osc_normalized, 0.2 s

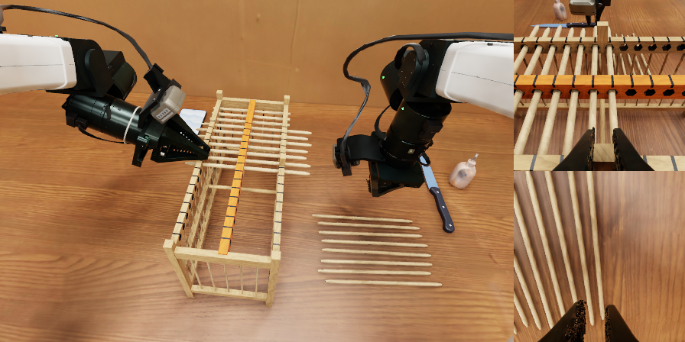R 359 -232 112, 5 0 -100, 100 -4 5, 14. L 351 80 187, -4 -91 -41, -100 4 0, 12. Camera 23 -31 523, 66 3 -75, 7 -100 2

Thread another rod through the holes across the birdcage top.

[0.015, -0.107, -0.057, -0.004, 0.008, 0.005, 0.71, 0.000, 0.004, 0.000, 0.000, 0.000, 0.000, 1.00]
